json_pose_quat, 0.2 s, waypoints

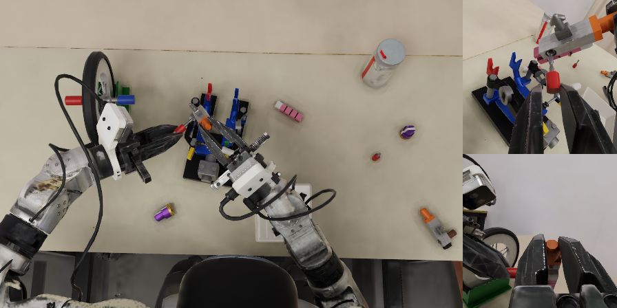R 292 52 227, 67 70 25, 65 -71 25, 12. L 295 108 174, 48 -84 -26, -76 -54 35, 10. Camera 72 8 938, 25 1 -97, 5 -100 0
{"right": {"position": [0.292, 0.052, 0.227], "rotation": [0.212, -0.526, -0.313, -0.761], "gripper": 0.012}, "left": {"position": [0.295, 0.108, 0.174], "rotation": [0.398, 0.747, -0.265, 0.461], "gripper": 0.010}}

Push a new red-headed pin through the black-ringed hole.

{"right": {"position": [0.293, 0.052, 0.227], "rotation": [0.212, -0.527, -0.313, -0.762], "gripper": 0.000}, "left": {"position": [0.297, 0.105, 0.175], "rotation": [0.399, 0.746, -0.266, 0.462], "gripper": 0.000}}
